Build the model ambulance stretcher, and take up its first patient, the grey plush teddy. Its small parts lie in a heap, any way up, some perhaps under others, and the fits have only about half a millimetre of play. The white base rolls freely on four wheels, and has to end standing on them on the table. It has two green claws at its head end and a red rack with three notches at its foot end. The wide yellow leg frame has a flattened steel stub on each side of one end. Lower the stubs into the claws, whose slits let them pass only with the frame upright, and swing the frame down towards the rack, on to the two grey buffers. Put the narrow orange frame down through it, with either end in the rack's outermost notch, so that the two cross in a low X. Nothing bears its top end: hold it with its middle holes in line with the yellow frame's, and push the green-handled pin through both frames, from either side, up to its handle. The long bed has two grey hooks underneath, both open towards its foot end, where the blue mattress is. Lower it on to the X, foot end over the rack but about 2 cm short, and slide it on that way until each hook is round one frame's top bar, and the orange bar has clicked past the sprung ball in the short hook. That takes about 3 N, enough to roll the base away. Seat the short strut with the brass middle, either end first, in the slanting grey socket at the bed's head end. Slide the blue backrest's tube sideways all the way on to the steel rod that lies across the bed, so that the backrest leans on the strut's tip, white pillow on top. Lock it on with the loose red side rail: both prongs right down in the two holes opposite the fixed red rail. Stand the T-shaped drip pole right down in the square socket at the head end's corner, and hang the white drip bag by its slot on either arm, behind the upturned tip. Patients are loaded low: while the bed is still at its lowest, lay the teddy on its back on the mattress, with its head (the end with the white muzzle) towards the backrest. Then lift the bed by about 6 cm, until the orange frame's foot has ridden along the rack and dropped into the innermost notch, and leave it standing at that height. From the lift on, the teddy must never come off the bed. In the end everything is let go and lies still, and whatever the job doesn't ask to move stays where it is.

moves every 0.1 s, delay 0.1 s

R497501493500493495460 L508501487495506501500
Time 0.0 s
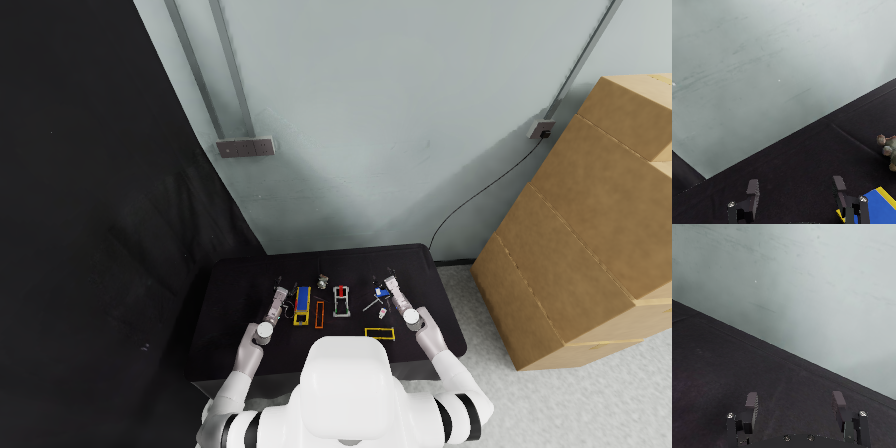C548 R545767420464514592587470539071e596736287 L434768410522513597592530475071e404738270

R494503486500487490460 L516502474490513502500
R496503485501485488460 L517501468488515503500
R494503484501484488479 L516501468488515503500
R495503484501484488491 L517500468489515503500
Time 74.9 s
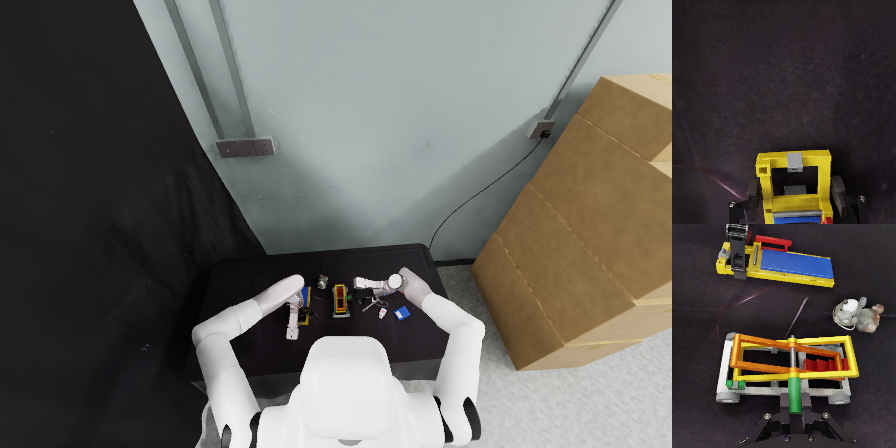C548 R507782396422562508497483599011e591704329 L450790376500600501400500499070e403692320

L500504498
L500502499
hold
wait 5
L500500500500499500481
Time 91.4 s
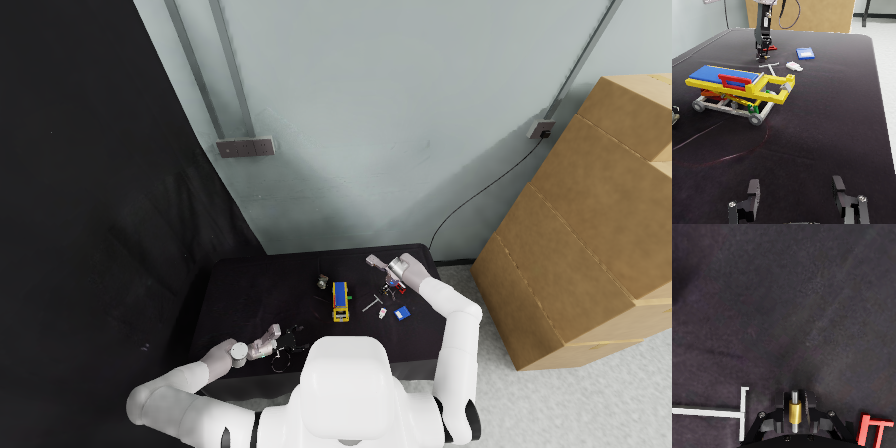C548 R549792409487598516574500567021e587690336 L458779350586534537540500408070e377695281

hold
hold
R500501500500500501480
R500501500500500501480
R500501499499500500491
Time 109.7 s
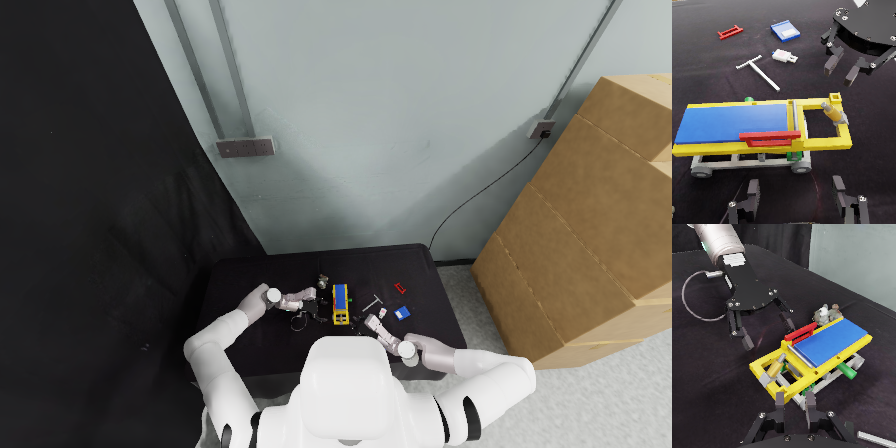C548 R510772365425534557555484582020e618704298 L479780378582557504504503400070e398698314

R515501507505485490500
R516501508506485490500
R515501508506485489500
R516501508505486488500
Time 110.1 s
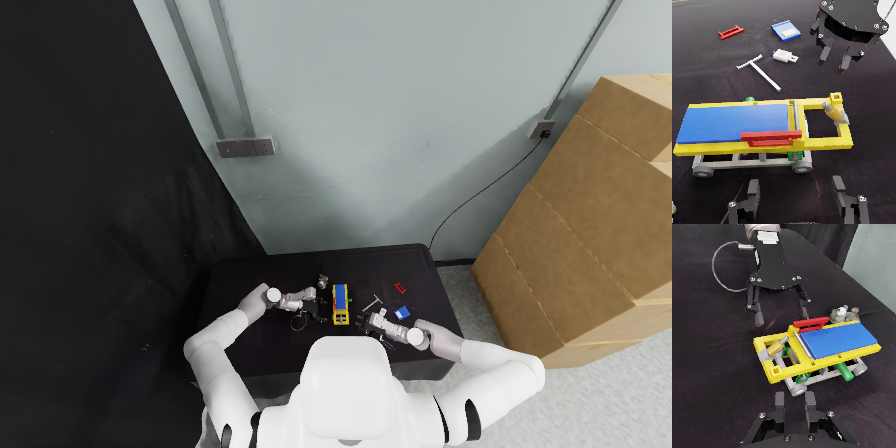C548 R516773366419543540530472591020e620699299 L479780378582557504504503400070e398698314

R515500508505487488500
R515500509505487487500
R515500509505488487500
R515498509505488487500
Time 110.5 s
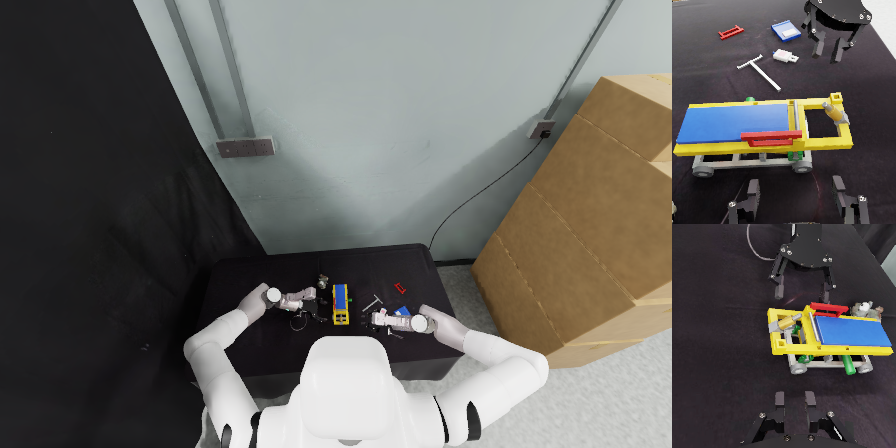C548 R522774367421556526505464593020e620695301 L479780378582557504504503400070e398698314

R515499508504489485500
R514499509504490485500
R512499508504490485500
R513500507504490484500
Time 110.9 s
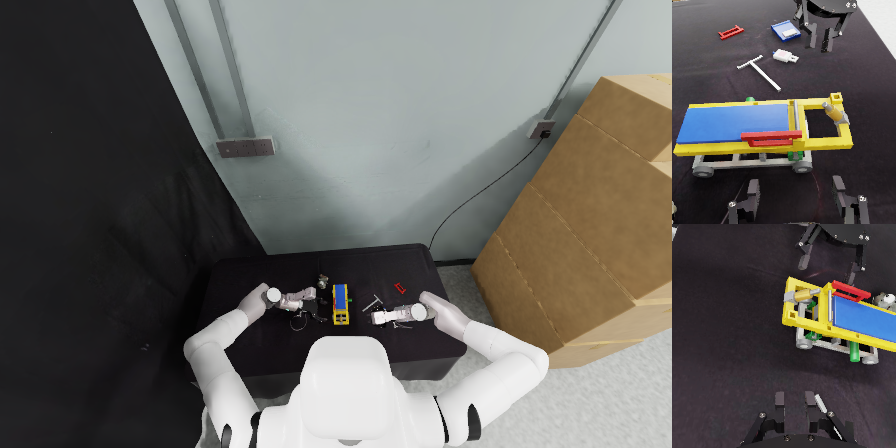C548 R528775368431570518484462591020e620692304 L479780378582557504504503400070e398698314

R513499507504491484500
R513499507504492483500
R512499505504493483500
R511499505503494483500e494501510
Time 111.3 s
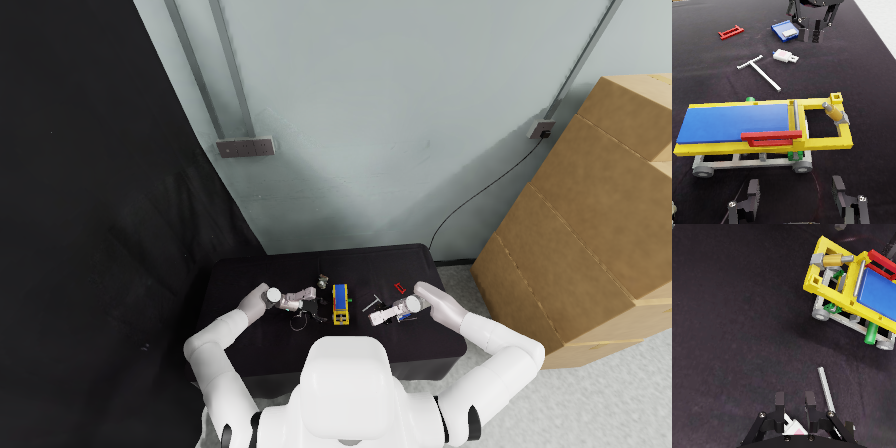C548 R535777371452587514461465585020e618690308 L479780378582557504504503400070e398698314

R512500505503495482500e492501511
R510499505504496483500
R511499504504497482500
R512500504504498482500
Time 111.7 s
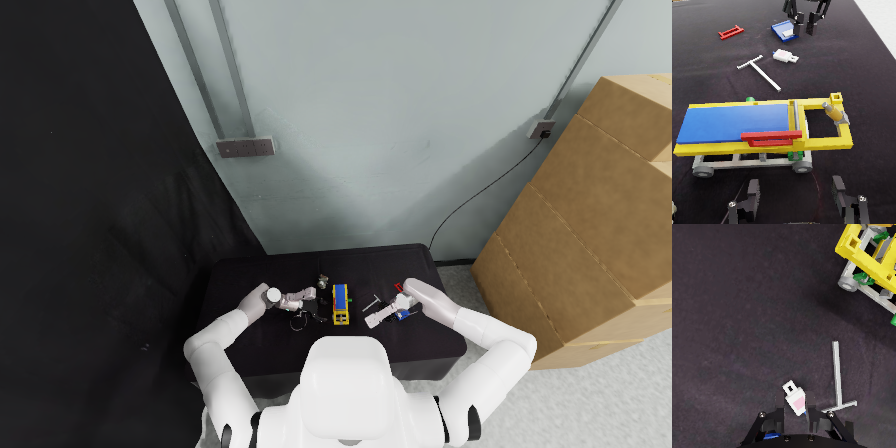C548 R542777372477596515449475582020e614690313 L479780378582557504504503400070e398698314

R511500505504499482500
R512501505503501482500
R512501504504502482500
R513501505505503482500
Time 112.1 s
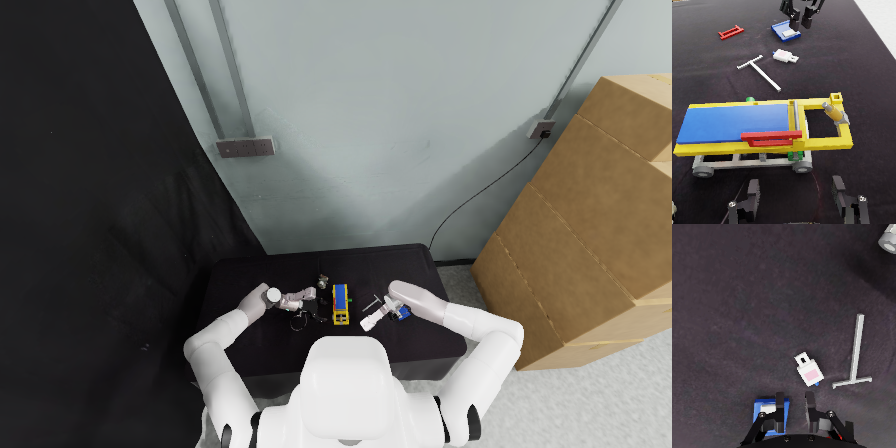C548 R548778374501598519445485582020e610688319 L479780378582557504504503400070e398698314

R513501504504504483500
R513501505504505483500e474485524
R507500504503503490500e481483518
R507498505503502491500
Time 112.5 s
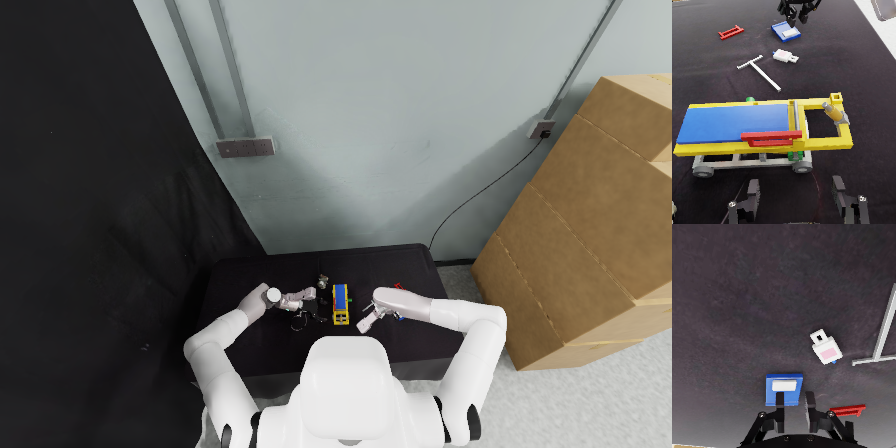C548 R554779375527593523448494585020e601686328 L479780378582557504504503400070e398698314

R511499505504504489500
R508501503503503489500
R504500502502502494500e482485512
R504500503502502495500e481483512
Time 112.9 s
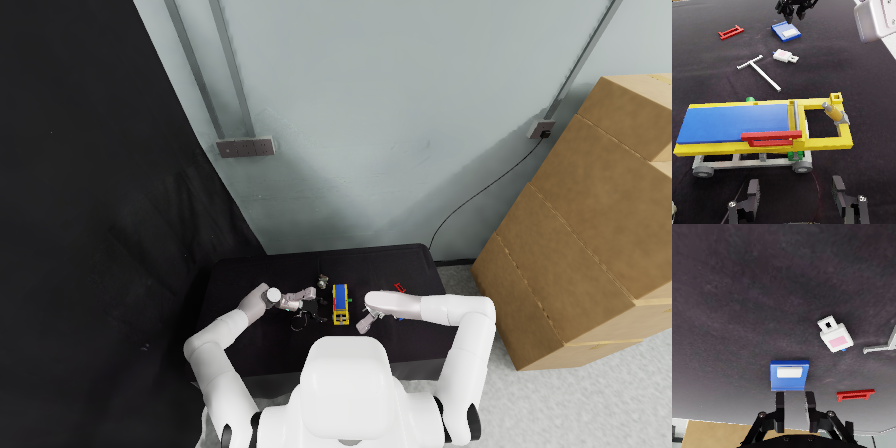C548 R557780375539589524452498588020e594682333 L479780378582557504504503400070e398698314

R508497506503502492500
R507499504503503491500
R506500504503503492500
R504500503502502494500e479489508
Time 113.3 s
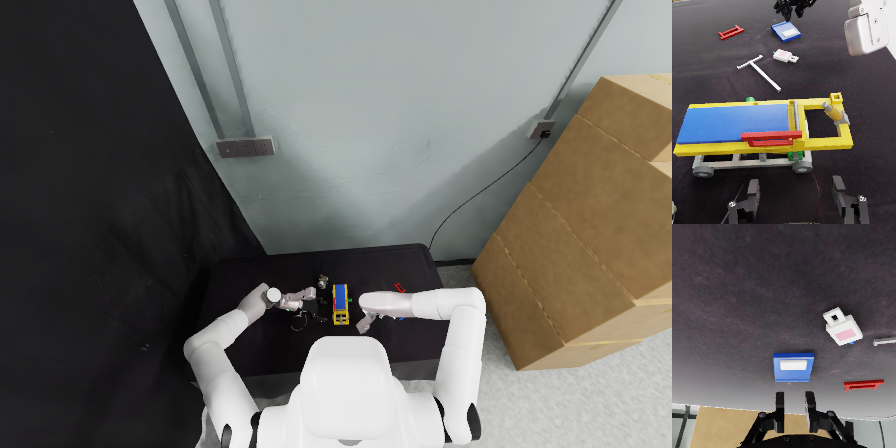C548 R561779377551582526455500589020e587678337 L479780378582557504504503400070e398698314

R502500502e486489506
R501497505
R500499502
hold
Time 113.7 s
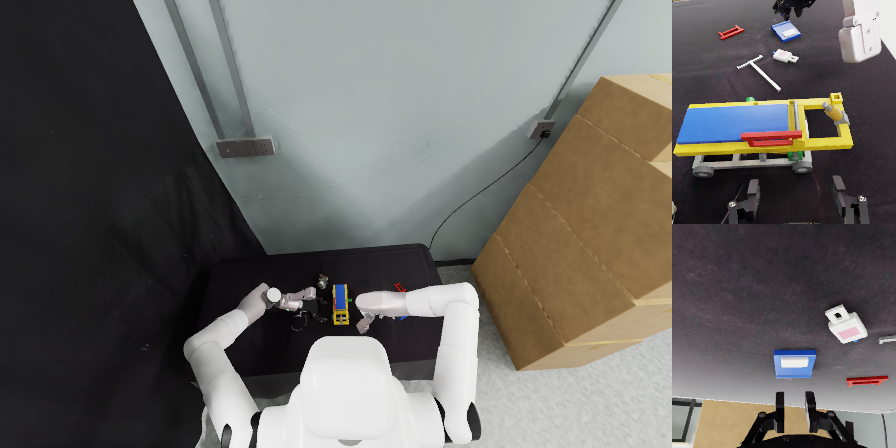C548 R561779377553581525456501590020e583677338 L479780378582557504504503400070e398698314

hold
R499499501500499500537
R500499501500500500537
R500500500500500500525
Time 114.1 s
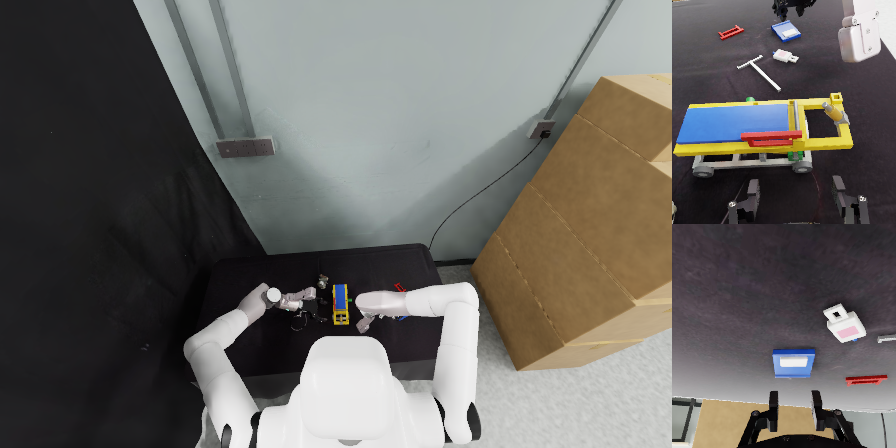C548 R561779378553581526456500590050e583677339 L479780378582557504504503400070e398698314

R499500500500500500507
hold
hold
hold
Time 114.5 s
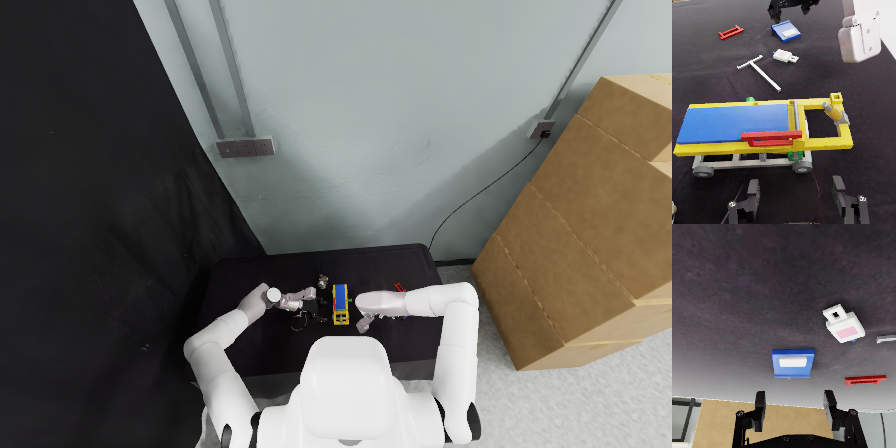C548 R561779378553581526456500590056e583677339 L479780378582557504504503400070e398698314

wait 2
R503509501
R504516502500500501500
R505518502
R504511502
R503509502e496500502
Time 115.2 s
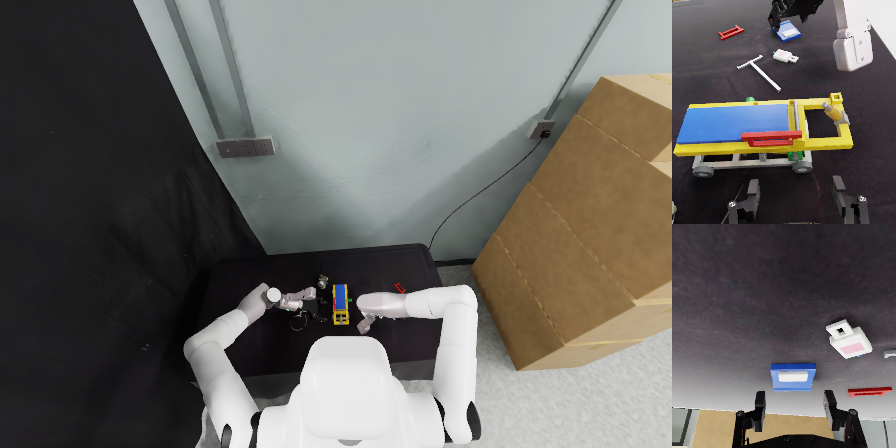C548 R563785378553581525456500590056e583680339 L479780378582557504504503400070e398698314

R502509502e495499502
R503507502
R503507501
R502507500
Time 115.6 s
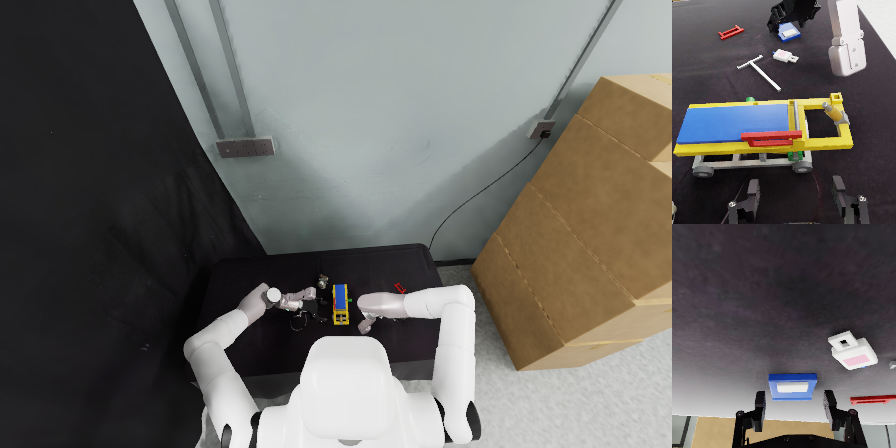C548 R563788379552581526456500590056e582681339 L479780378582557504504503400070e398698314

R502507500
R502507501
R501505501
R500503500
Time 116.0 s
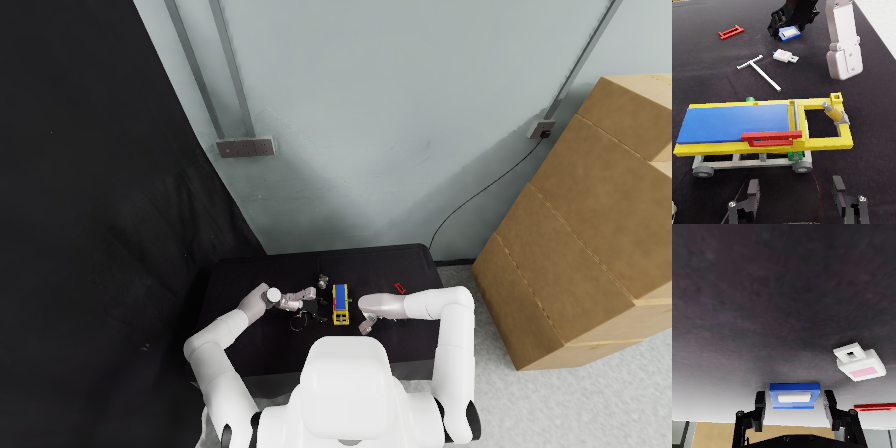C548 R564790379553581525456500590056e582683339 L479780378582557504504503400070e398698314

hold
hold
hold
hold
R500500500501499500477
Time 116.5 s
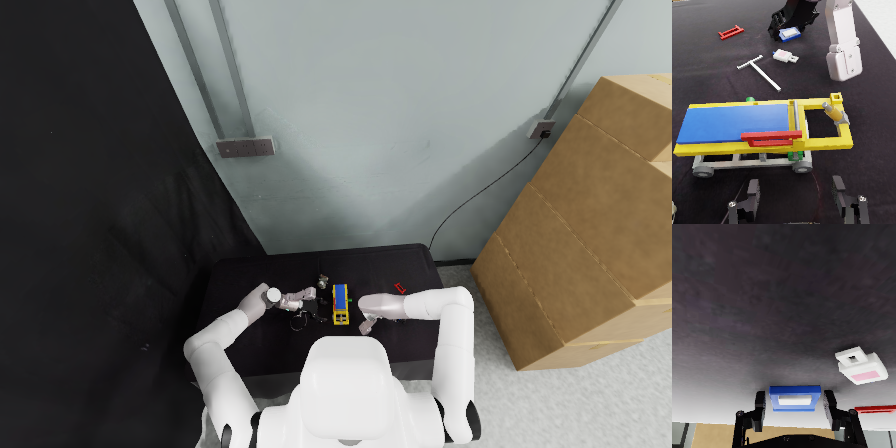C548 R564791379552581526456500590056e581683339 L479780378582557504504503400070e398698314

R500500500501499500477
R501500499500500500485
R501500500500500500489
R501500500500500500489
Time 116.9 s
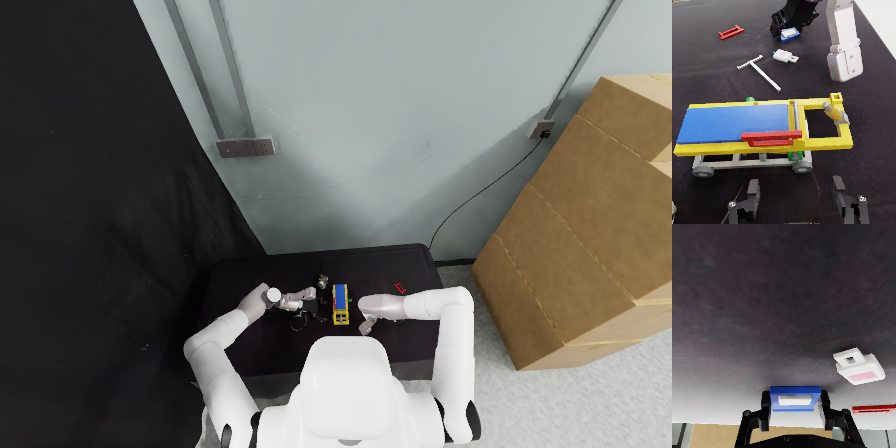C548 R564791379552581527456499590045e582682339 L479780378582557504504503400070e398698314

R501500500500500500489
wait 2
R500494500
R500487500
R500477501
R500471501
R499481501
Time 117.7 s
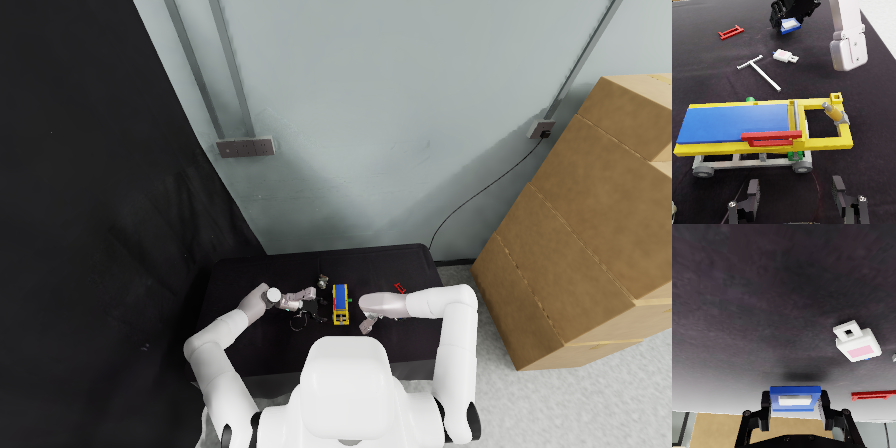C548 R564783379552581526455500589045e583678338 L479780378582557504504503400070e398698314

R499493501
hold
hold
hold
R490497498495494502490 L506500499500500500460
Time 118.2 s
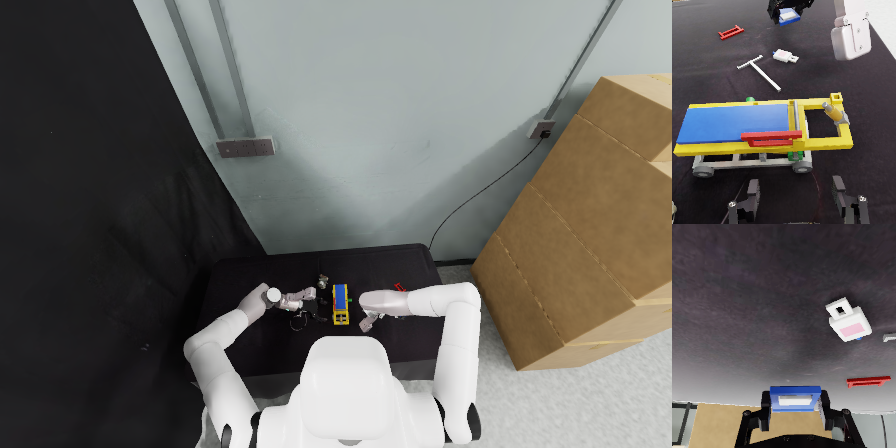C548 R564781379552581527455499589045e584675338 L479780378582557504504503400070e398698315

R480494497491488505490 L512500499500501500460
R476491498490487507490 L515500499500501500466
R476491498490487507490 L513500500500500500484
R476491499490487506490 L508500499500500500494
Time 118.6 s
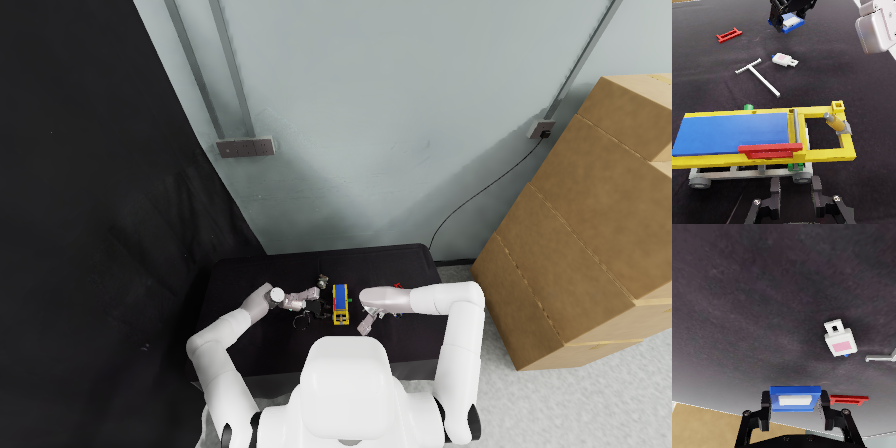C548 R557780378542588523441507580045e585672337 L483780378582557504503503400027e399698315

R476491498490486506490e498486499 L503500499
R476491499491486507490e497486500
R477490501491486506490
R477491500490487506490
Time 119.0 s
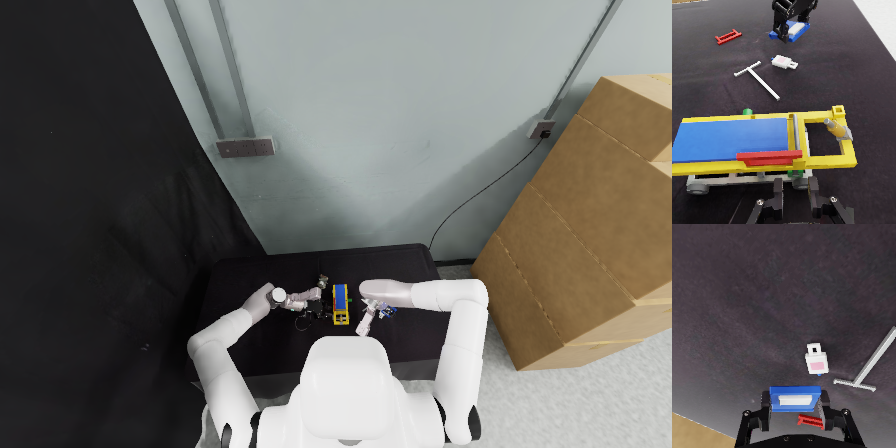C548 R546776376527595515423513562045e585668337 L484780378582557504503503400024e399698316

R475491500490487506490
R475491499491486506490
R475491499491486506490
R476491499490487506490e487492503
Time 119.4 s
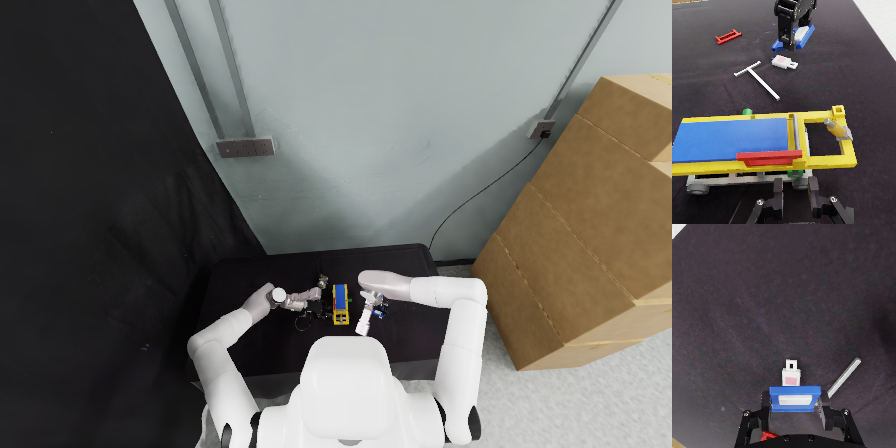C548 R536773375516599504410513543045e583666337 L484780378582557504503503400024e399698316

R476491500490487506490e484492504
R477491501491486506490
R476492500491487506490
R475493499490487506490
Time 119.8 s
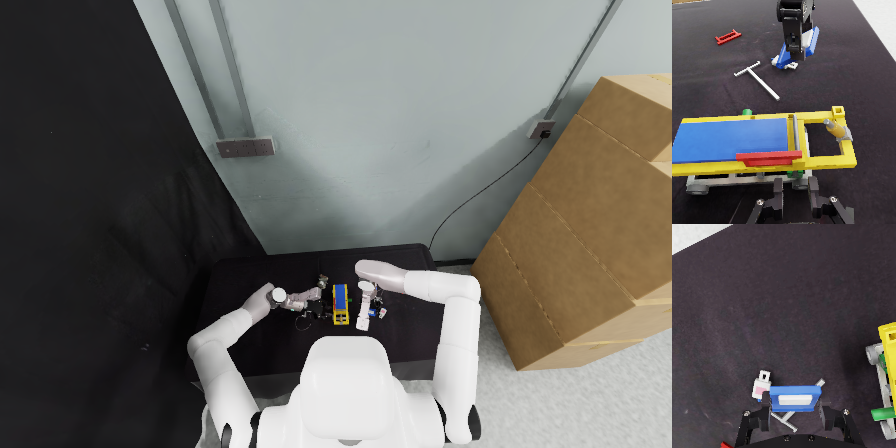C548 R526770373507599491403509522045e578665339 L484780378582557504503503400024e399698316

R475493498490486506490e477499505
R477493499491488506490e475497505
R481494501493490504490
R485496501495492503490
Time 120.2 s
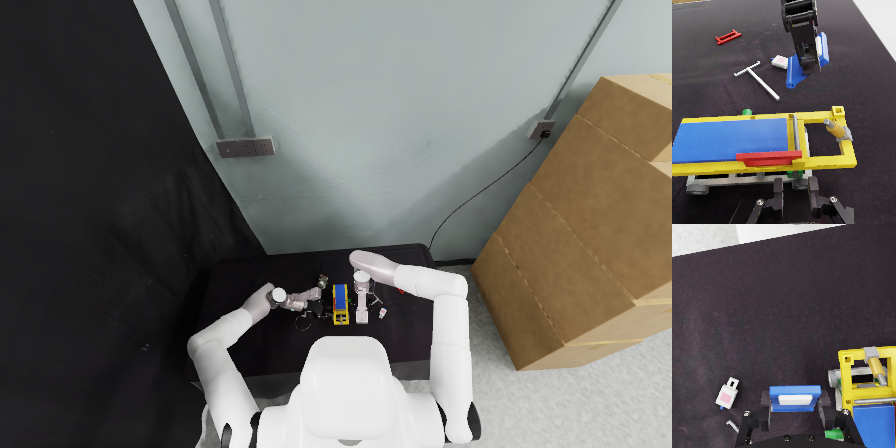C548 R517767372502598478400502503045e570666341 L484780378582557504503503400024e399698316

R490498500497496502490
R491500501
R491501500499499501490e486495501
R490501499e485495501
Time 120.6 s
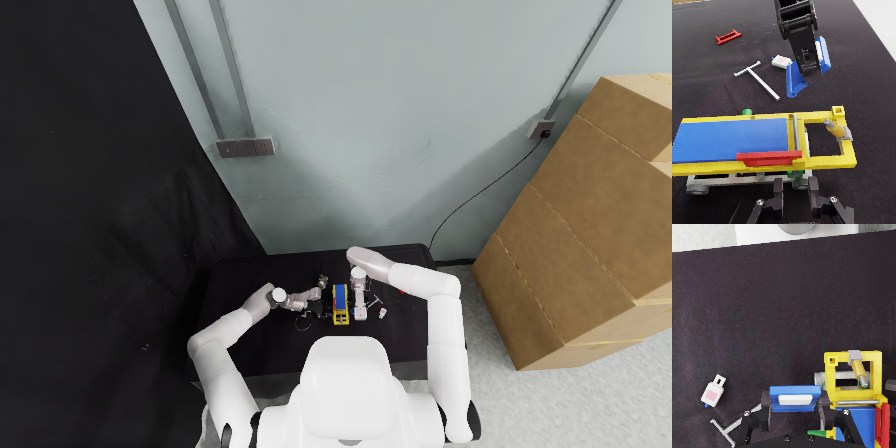C548 R513767371500597474400499499045e566667342 L484780378582557504503503400024e399698316

R494500502
R492501501500499500490
R491501500
R493501499
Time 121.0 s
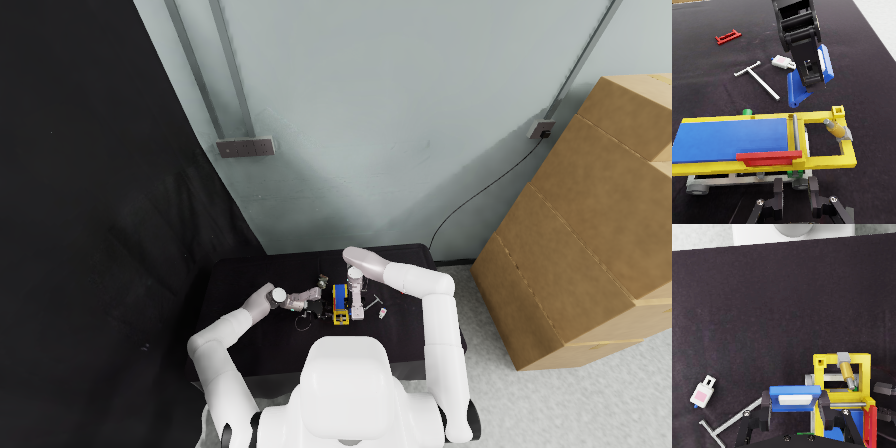C548 R511767372501597474400500497045e563666342 L484780378582557504503503400024e399698316

R495500500
R497500500
hold
hold
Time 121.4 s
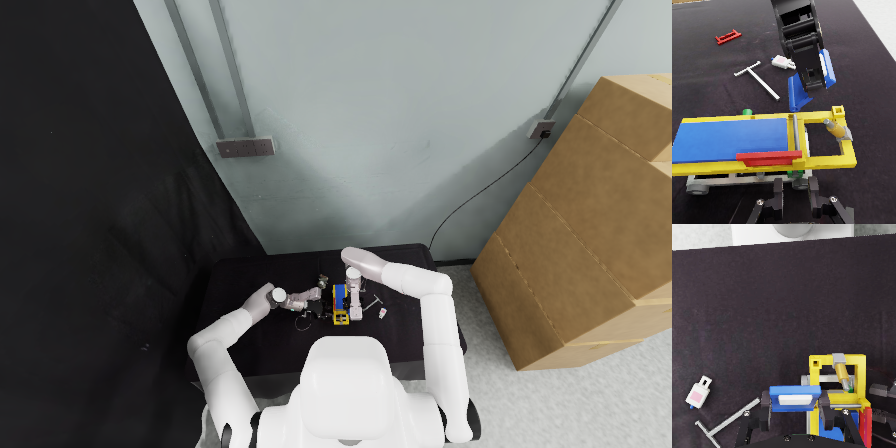C548 R510767372501597474400500497045e562666342 L484780378582557504503503400024e399698316

hold
hold
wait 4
R499500501
R497500501500500501490
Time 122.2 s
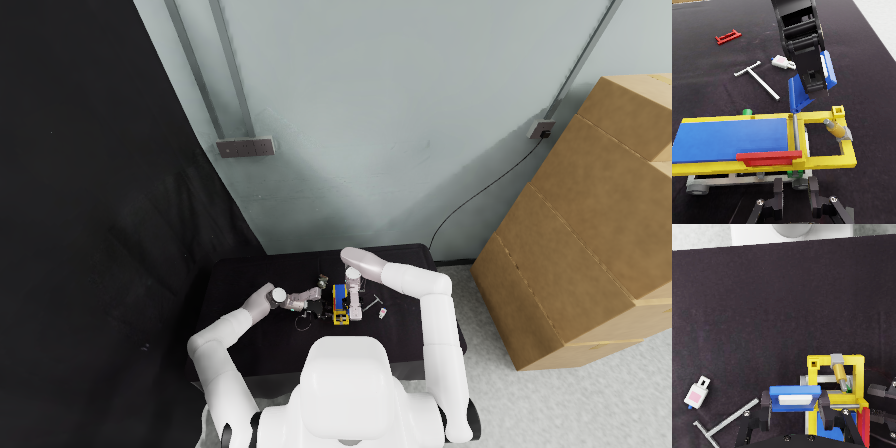C548 R509767372501597474400500497045e561666342 L484780378582557504503503400024e399698316

R496500500
R497500500
R497500500
R497500500
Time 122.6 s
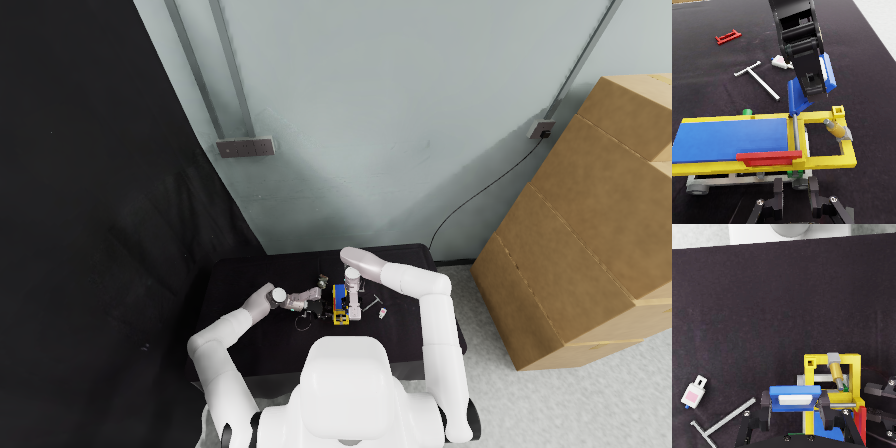C548 R508767372500597474400499497045e561667342 L484780378582557504503503400024e399698316

R498500500
R498500500
hold
R498500500
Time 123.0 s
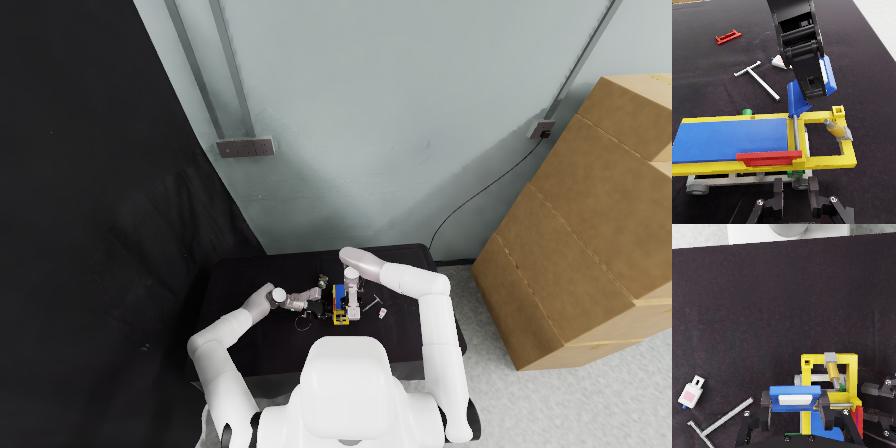C548 R507767372500597474400499497045e560667342 L484780378582557504503503400024e399698316

R498500500
R498500500
hold
hold
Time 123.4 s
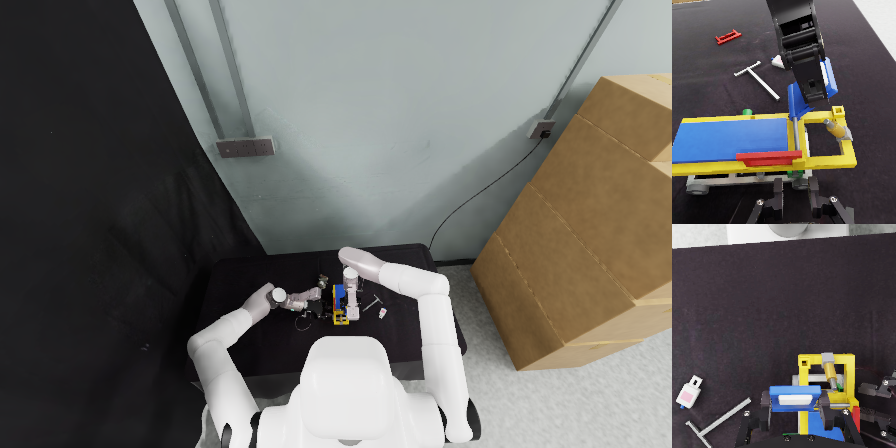C548 R507767372500597474400499497045e560667343 L484780378582557504503503400024e399698316

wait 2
L503500500
L505500500
R496500500 L507499500
R491500499 L507499500
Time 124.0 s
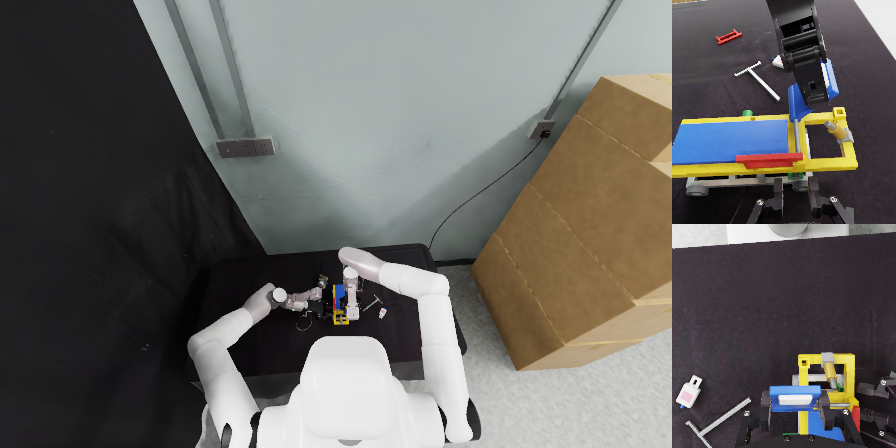C548 R506767372500597474400499497045e559667343 L485780378582557504503503400024e400698316

R489500499 L504499500
R489500499 L502499500
R489500500
R489500500
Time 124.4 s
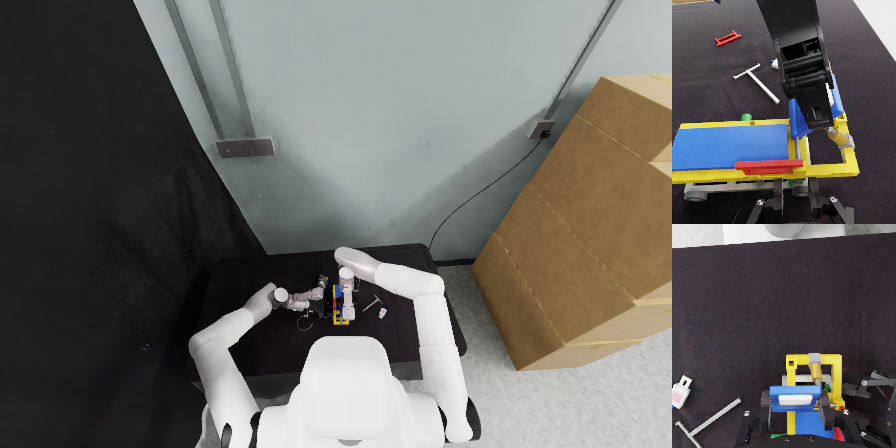C548 R502767372500597474400499497045e556668343 L486780378582557504503503400024e400698316

R490500500
R491500500
R494500500
R495500500
